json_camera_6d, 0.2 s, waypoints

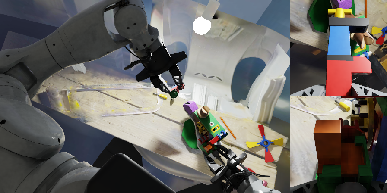R 233 197 878, -50 -49 71, 81 -56 19, 36. L 85 -20 721, 48 65 59, 87 -43 -23, 20. Camera 972, 0 -33 -94
{"right": {"position": [0.233, 0.197, 0.878], "rotation": [-0.302, -0.671, -0.677, 0.810, -0.556, 0.189], "gripper": 0.036}, "left": {"position": [0.085, -0.020, 0.721], "rotation": [-0.102, -0.622, 0.777, 0.873, -0.430, -0.230], "gripper": 0.020}}

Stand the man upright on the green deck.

{"right": {"position": [0.233, 0.197, 0.878], "rotation": [-0.303, -0.669, -0.678, 0.810, -0.556, 0.187], "gripper": 0.000}, "left": {"position": [0.141, -0.004, 0.714], "rotation": [-0.163, -0.471, 0.867, 0.857, -0.504, -0.112], "gripper": 0.000}}
